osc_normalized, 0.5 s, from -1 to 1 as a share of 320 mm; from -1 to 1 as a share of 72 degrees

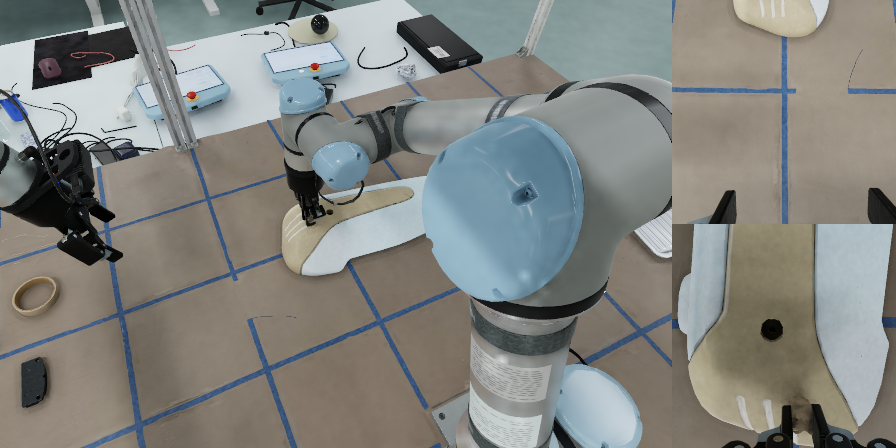R 553 -188 101, 0 0 -100, -100 -1 0, 17. L 541 163 237, 0 -39 -92, -100 -1 0, 89. Camera -3 1 828, 56 -26 -79, -41 -91 0

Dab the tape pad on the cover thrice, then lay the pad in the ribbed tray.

[-0.001, 0.001, -0.007, 0.000, 0.000, 0.000, 1.00, 0.000, 0.002, 0.001, 0.000, 0.000, 0.000, -1.00]
